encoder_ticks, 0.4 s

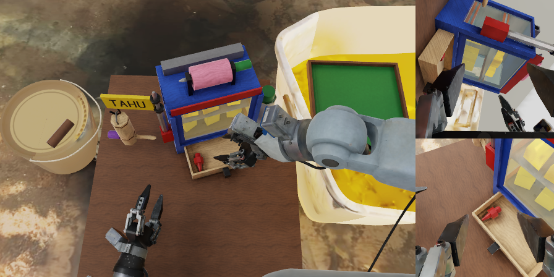R joints 19 44 -66 118 79 -41 2, 408 60 197, 22 62 -75, 94 -33 1, 54. L joints 118 -61 -24 -115 -124 3 34, 314 213 124, 98 -21 -3, 10 33 94, 64. Camera 94 79 969, 40 1 -92, 4 -100 0
2263,2548,1295,3390,2947,1586,2071,54,3385,1349,1774,741,635,2084,2433,64

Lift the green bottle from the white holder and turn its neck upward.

2486,2516,1141,3269,2773,1603,1684,55,3421,1392,1775,746,633,2195,2463,65
